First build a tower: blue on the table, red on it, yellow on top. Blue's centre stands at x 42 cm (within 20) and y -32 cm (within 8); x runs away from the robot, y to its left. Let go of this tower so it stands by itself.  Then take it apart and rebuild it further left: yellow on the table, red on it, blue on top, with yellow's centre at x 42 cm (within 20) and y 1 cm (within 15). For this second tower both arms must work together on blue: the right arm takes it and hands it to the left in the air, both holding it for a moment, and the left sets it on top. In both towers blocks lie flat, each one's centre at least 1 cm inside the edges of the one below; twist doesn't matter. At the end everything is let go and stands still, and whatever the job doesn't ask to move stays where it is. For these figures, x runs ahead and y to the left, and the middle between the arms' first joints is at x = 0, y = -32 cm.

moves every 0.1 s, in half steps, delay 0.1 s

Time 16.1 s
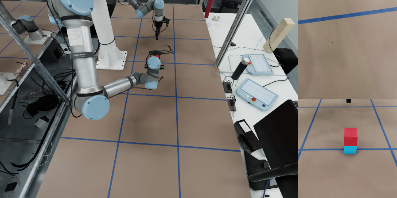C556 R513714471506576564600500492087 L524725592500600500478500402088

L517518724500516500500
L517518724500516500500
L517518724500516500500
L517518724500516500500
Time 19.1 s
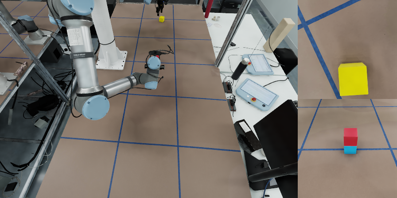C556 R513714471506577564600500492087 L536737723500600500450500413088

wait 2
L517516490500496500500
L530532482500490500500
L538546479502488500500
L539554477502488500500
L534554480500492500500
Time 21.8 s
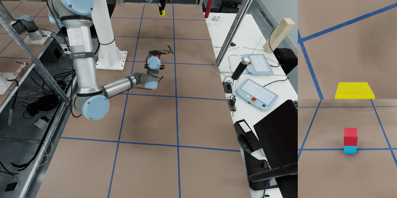C556 R513714471506577564600500492087 L541724705500600500458500409051

L458470284500488500490
L457482276500488500490
L457486274500488500490
L456490272500488500490
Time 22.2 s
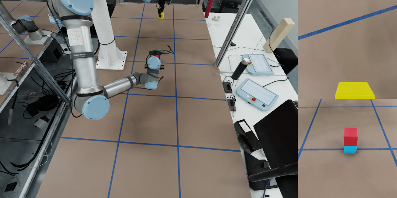C556 R513714471506577564600500492087 L536720680500600500463500407051

L456490272500486500490
L456490272500486500490
L456490272500486500490
L456490272500486500490
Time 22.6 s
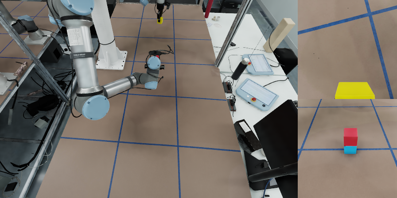C556 R513714471506577564600500492087 L531718653500600500468500405051

L456490272500488500490
L456490272500488500490
L456490272500488500490
L458490269500486500490
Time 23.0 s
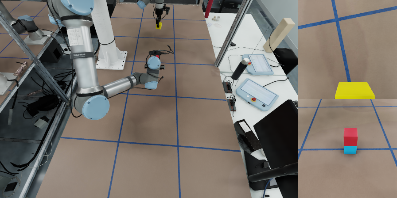C556 R513714471506577564600500492087 L526717625500600500473500404051

L458490269500486500490
L458492271500486500490
L456492272500486500490
L456492272500488500490
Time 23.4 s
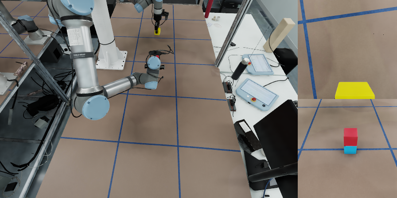C556 R513714471506577564600500492087 L522716598500600500479500402051

L456492272500488500490
L456490272500488500490
L456490272500488500490
L460490281500490500490
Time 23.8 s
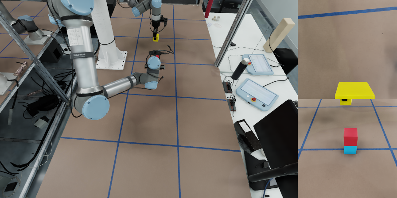C556 R513714471506577564600500492087 L517715570500600500484500401051

L461492289500490500490
L466492317500492500490
L469494341500492500490
L476494376
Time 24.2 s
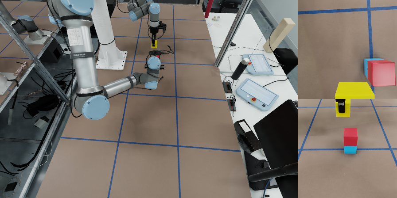C556 R513714471506577564600500492087 L512715545500600500488500401051

L482496408
L488498439
L493500465
L495500480
